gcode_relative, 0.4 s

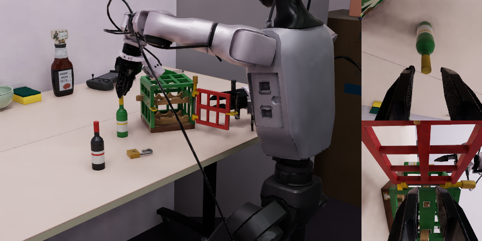R 239 -33 77, 35 94 -2, 0 2 100, 19. L 376 173 121, 22 13 -97, -50 87 0, 29. Camera -585 954 466, 66 -68 -32, -72 -69 0

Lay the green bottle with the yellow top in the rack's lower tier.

T1 G91 G1 X0.0 Y0.0 Z0.0 A0.0 B0.0 C0.0 S18.5
T2 G91 G1 X1.6 Y1.0 Z-9.1 A0.0 B0.0 C0.0 S29.8
